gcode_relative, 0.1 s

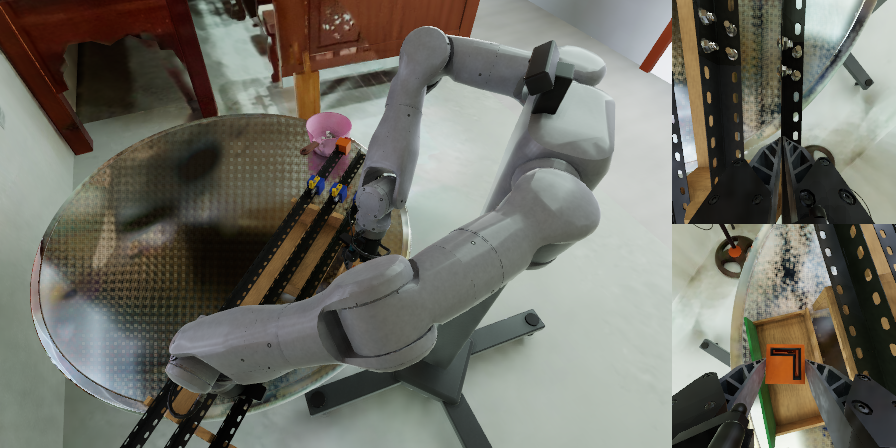R 290 156 83, 9 30 -95, 97 -25 1, 40. L 389 527 103, -1 -6 -100, -100 -2 1, 2. Camera 120 640 940, 26 -56 -78, -91 -42 0

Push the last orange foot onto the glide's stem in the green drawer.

T1 G91 G1 X0.5 Y-9.2 Z-0.5 A-0.1 B-0.2 C-3.6 S0.0
T2 G91 G1 X0.0 Y0.0 Z0.0 A0.0 B0.0 C0.0 S0.0
